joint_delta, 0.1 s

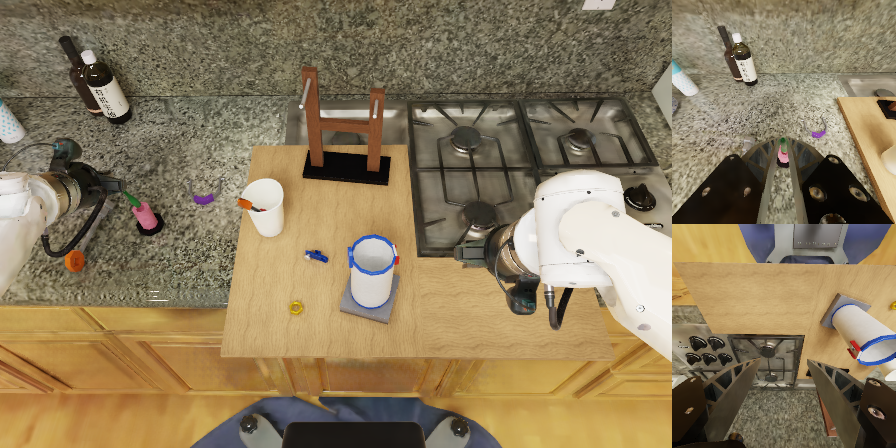R joints 89 -35 -56 -122 14 -43 69, 377 -212 244, 43 0 -91, -1 100 -1, 59. L joints -78 -41 98 -90 -127 23 -7, 564 464 197, 75 0 -66, 0 -100 0, 7. Camera -3 -2 877, 57 4 -82, 3 -100 -3

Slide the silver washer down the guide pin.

R500500500500500500500501 L508503499500502493501493
